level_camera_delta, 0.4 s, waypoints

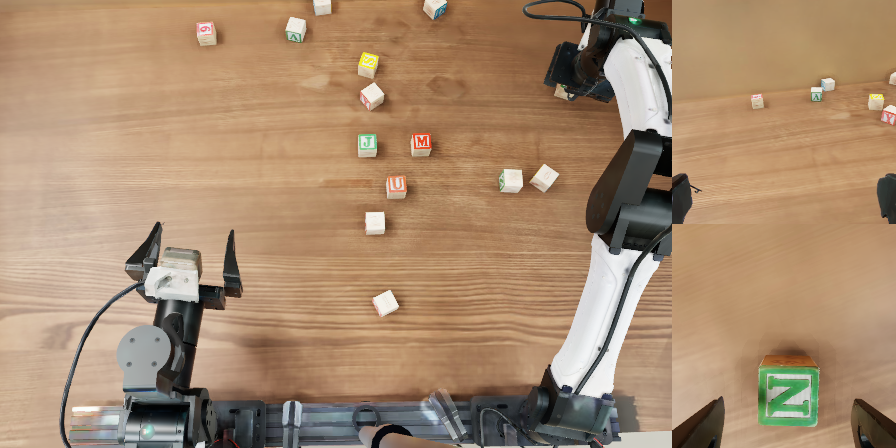R 407 859 538, 12 94 33, 94 0 -34, 61. L -190 721 220, 9 8 99, 99 7 -10, 94. Camera 902, 0 95 31, 100 0 0

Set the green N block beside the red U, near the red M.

R504523504500502501501 L500500500500500500500
